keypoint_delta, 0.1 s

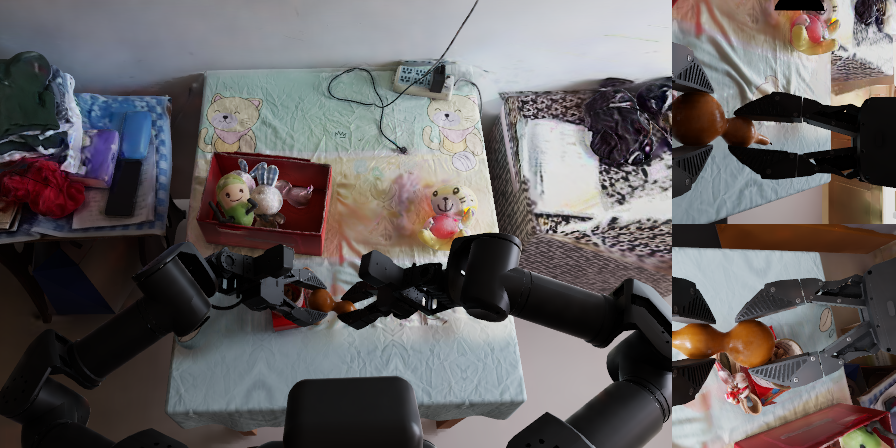R 30 1131 353, -62 79 4, 19 10 98, 33. L -26 1128 366, 69 72 3, 4 0 -100, 50. Camera 1280, 1 90 43, 100 -1 0

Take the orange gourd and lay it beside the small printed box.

R500500500495497475505503525 L500500500498500541502500459
